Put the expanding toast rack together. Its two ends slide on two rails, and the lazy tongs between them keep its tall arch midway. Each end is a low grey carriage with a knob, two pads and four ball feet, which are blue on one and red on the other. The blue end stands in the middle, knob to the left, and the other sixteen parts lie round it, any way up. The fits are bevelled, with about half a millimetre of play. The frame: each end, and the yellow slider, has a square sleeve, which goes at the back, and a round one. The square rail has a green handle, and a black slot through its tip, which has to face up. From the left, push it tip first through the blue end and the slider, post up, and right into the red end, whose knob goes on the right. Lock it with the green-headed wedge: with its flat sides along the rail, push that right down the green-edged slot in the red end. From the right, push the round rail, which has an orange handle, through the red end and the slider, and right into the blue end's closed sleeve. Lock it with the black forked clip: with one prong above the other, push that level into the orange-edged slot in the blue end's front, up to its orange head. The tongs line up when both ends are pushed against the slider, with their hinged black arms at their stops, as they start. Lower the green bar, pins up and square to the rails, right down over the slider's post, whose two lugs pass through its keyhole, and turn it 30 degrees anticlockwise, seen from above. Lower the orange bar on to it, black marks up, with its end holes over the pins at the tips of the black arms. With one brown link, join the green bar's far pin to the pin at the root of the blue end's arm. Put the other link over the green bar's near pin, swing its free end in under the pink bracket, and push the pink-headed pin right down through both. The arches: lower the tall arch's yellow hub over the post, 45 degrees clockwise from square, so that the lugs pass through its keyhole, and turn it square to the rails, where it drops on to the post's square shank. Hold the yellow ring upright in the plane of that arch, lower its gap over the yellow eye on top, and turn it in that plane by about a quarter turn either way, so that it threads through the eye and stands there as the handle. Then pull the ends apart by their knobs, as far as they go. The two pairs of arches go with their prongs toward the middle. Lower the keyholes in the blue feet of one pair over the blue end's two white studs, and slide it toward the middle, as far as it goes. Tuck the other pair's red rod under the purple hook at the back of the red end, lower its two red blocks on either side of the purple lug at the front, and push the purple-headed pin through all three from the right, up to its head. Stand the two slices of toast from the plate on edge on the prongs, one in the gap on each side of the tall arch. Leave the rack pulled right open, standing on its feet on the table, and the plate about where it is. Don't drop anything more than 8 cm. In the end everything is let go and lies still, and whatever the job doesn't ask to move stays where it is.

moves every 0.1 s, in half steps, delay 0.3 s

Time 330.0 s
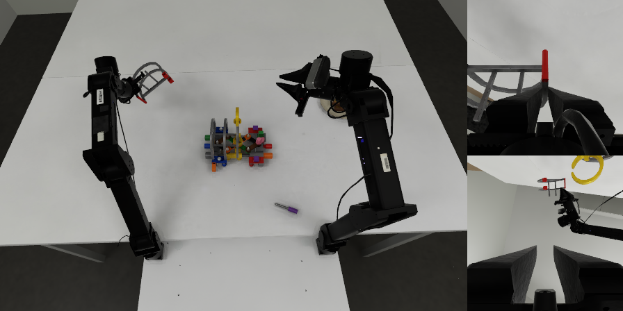C561 R529632381414524545461524411021 L407688426507577563419542459008

L572466497511518483493
L574466496511520485493
L574468492511520485493
L575468490511520483493
